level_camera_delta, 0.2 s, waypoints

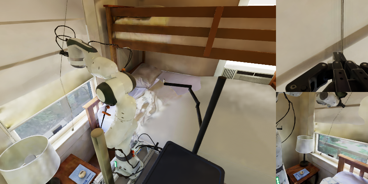R -603 272 1008, -91 0 42, 36 51 78, 5. Camera 1276, 0 53 85, 100 0 0

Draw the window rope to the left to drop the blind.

R515501502502500499495
